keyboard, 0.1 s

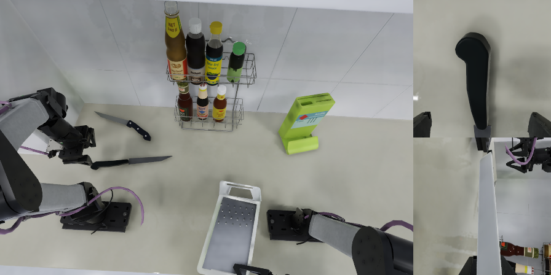R 94 599 -20, -81 23 54, -18 -97 14, 10. L -363 627 299, 11 99 0, -9 1 100, 61. Camera 716, 2 86 51, 100 -3 0

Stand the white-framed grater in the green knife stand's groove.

R> r6 w12 k2 e3 l2 x10 L> x1
